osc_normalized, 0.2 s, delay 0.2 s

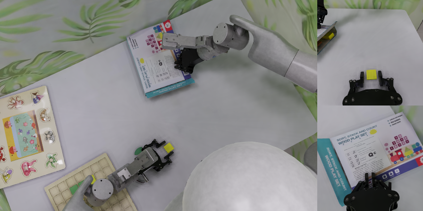R 472 -155 51, 25 45 -86, 89 -45 2, 8. L 242 10 18, 16 -88 -44, -98 -18 0, 35. Camera 120 92 1124, 23 -11 -97, -44 -90 0

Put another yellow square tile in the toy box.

[-0.003, 0.000, 0.000, 0.000, 0.000, 0.000, 0.72, 0.000, 0.000, 0.000, 0.000, 0.009, 0.002, 0.57]
